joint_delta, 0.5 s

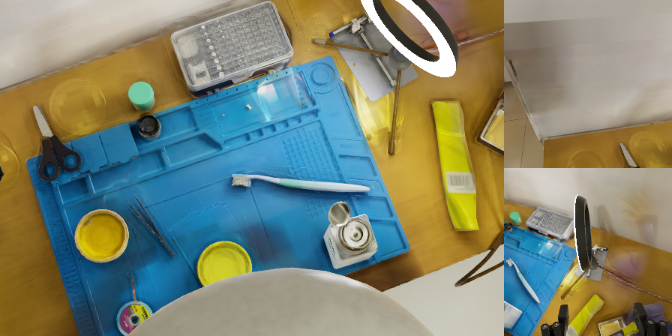R joints -70 32 82 -126 49 35 55, 260 -429 293, 74 34 -58, 41 -91 -1, 69. L joints 5 26 4 -124 -40 59 17, 459 238 161, 79 -12 -60, -14 -99 1, 69. Camera 110 -8 1107, 23 -9 -97, -36 -93 0

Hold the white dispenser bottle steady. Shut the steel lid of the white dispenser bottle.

R507336369426440350486500 L517562577455488483473451
